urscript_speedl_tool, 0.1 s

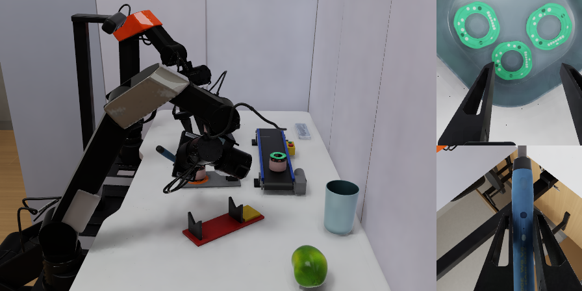R -98 452 958, -41 50 76, -20 77 -61, 15. L -67 519 1294, 26 95 -16, -51 0 -86, 51. Camera 573, 0 40 92, 100 0 0

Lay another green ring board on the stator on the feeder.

speedl(in_tool([0.000, 0.000, 0.000, 0.00, 0.00, 0.00]), a=5) # right
rq_move(255) # right
speedl(in_tool([-0.011, -0.016, 0.025, 0.00, 0.00, 0.00]), a=5) # left
rq_move(118) # left
